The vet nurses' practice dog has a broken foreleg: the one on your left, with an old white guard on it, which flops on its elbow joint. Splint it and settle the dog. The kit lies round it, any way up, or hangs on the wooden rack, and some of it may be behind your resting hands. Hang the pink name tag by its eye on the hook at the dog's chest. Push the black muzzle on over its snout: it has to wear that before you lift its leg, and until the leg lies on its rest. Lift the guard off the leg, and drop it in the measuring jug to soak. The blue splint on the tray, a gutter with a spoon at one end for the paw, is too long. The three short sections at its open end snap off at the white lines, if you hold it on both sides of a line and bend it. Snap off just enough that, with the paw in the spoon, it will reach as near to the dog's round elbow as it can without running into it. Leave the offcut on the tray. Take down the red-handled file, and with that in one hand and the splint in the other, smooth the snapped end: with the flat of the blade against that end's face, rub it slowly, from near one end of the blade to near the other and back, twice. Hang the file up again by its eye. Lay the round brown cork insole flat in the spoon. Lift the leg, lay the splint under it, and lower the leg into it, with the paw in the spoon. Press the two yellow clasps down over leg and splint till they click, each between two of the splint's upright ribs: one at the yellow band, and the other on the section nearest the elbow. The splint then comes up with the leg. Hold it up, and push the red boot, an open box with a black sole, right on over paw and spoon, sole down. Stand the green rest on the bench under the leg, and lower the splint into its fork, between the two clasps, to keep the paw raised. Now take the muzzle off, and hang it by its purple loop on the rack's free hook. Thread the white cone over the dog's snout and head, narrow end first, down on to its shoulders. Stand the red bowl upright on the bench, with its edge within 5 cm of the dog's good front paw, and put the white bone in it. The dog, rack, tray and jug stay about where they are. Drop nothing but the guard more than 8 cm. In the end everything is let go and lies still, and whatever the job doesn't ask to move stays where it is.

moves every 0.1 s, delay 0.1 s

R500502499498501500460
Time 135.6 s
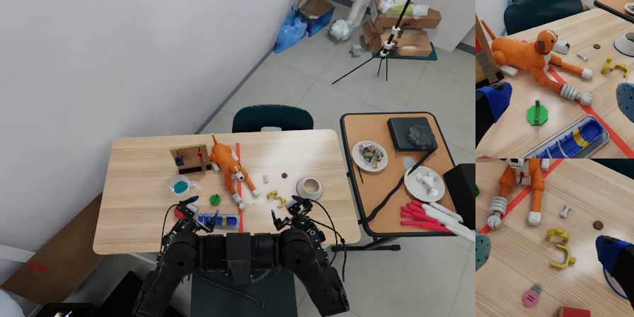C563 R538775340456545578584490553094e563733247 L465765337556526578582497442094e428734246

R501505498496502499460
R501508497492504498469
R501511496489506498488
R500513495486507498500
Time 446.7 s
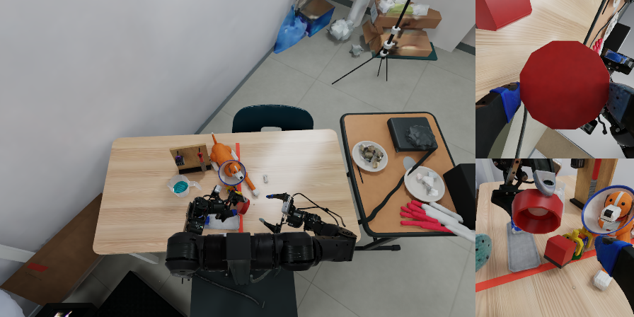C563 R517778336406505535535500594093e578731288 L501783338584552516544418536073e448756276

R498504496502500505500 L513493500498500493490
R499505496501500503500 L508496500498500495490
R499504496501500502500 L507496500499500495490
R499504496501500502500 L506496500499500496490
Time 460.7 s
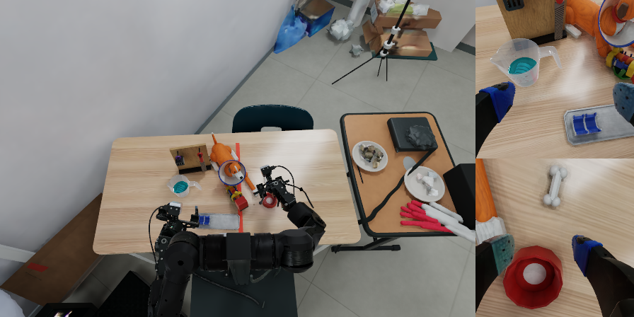C563 R529809372492589545595493531051e558744304 L441771337518548586598500480088e439736240

R499500506507510505500
R498501506507509505500
R500501506507511505500
R499500505505509505500
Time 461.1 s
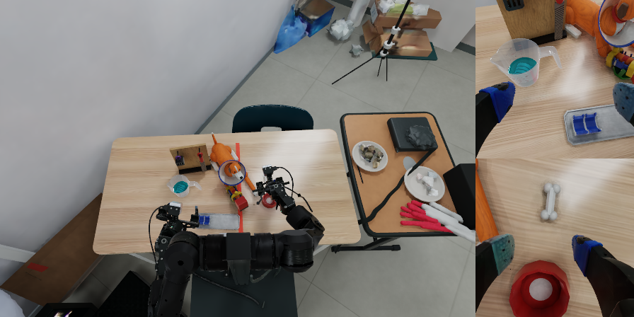C563 R528809374492584554598497519051e557746302 L441771337518548586598500480088e439736240

R501501503503506503500
R502501502502503501500
hold
hold
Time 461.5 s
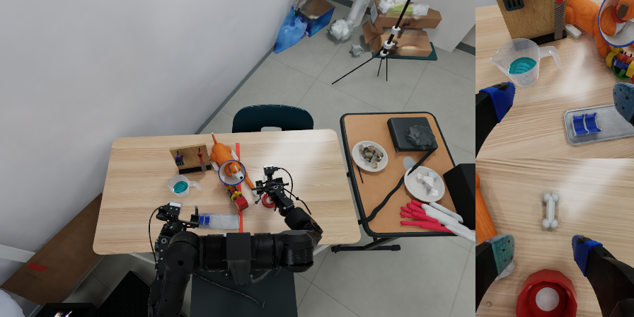C563 R527809376492581558599500513051e555747301 L441771337518548586598500480088e439736240

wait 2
R501503501
R501505503499501500500
R501510507499502500500
R501512511
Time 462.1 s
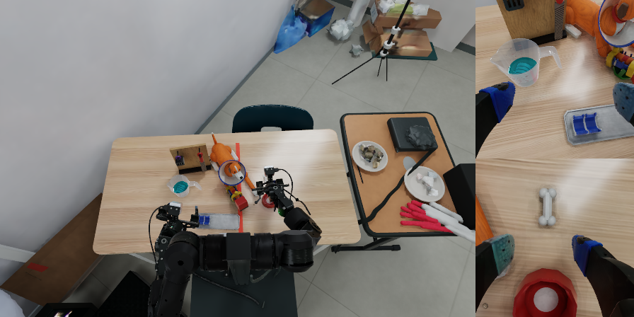C563 R528812376494582557599500511051e553748302 L441771337518548586598500480088e439736240

R500507509
R501506508500501501483
R500506509501500501483
R499506509501500500490
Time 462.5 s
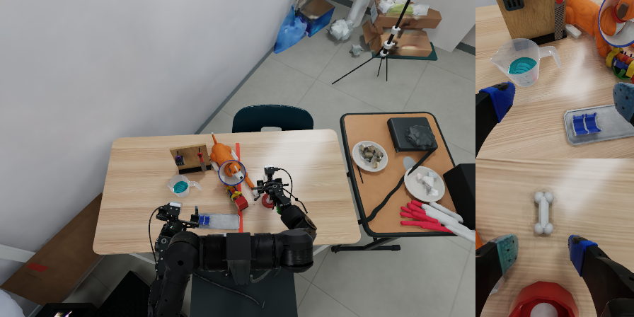C563 R528816379494581558600500510036e550748304 L441771337518548586598500480088e439736240

R500505508
R500502506
R500501506
R499502506
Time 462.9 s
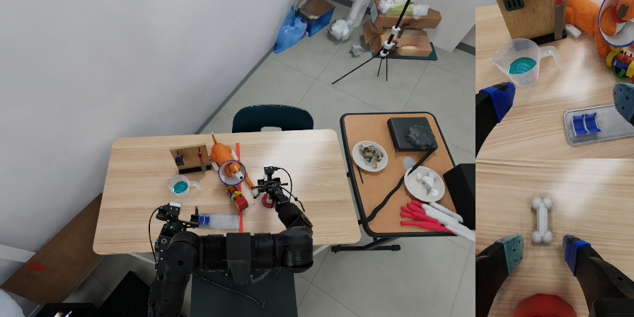C563 R529818380495582558600500509035e547747307 L441771337518548586598500480088e439736240

R498503507
R499502506
R500501505
R500499504500500500465
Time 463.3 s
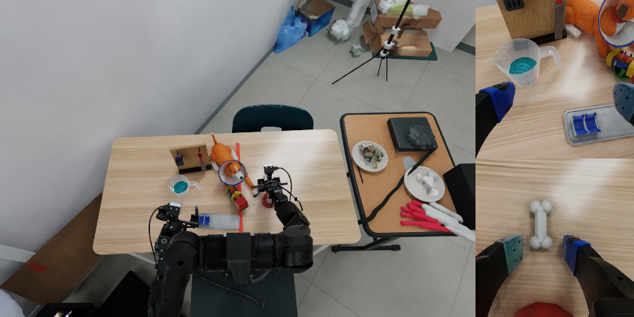C563 R529820382495581558600500509035e545747308 L441771337518548586598500480088e439736240

R499498504500500501465
R499498503500500500479
R499498502500499500481
R499498502501499500481
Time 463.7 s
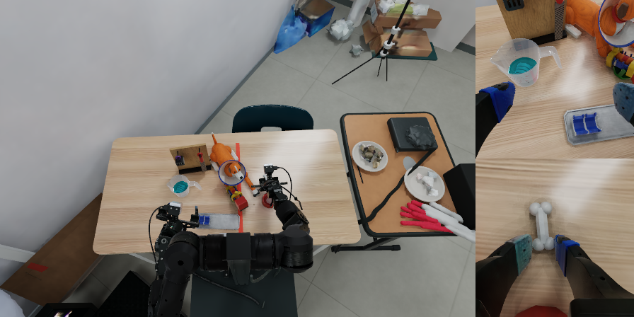C563 R528820382494581558600500509020e544747309 L441771337518548586598500480088e439736240

R500498502501500500481
R499499502
hold
R500499502
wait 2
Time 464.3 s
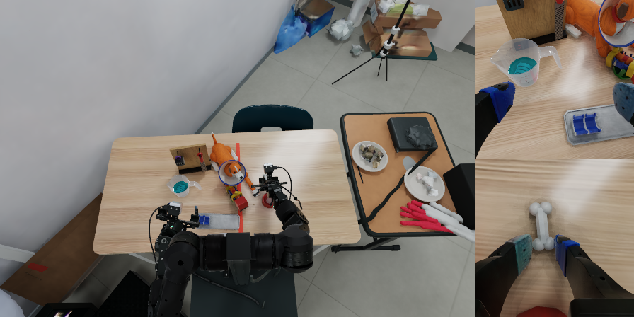C563 R528820383495581558600500509020e544747309 L441771337518548586598500480088e439736240

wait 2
R499497500
R500494500
R500488498
R502485496498500499490
R502484491495499499490
